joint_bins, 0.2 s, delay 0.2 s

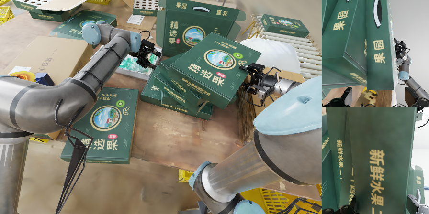R joints 30 -87 123 -137 -22 7, 558 -509 294, 84 40 -36, 28 24 93, 80. L joints 66 -40 44 -68 -163 -147, 656 -116 310, -50 -82 -26, -22 -17 96, 87. Camera 77 3 767, 56 -16 -81, -16 -98 8

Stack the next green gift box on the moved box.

131 124 126 129 122 132 113 128 128 128 128 128 128 255
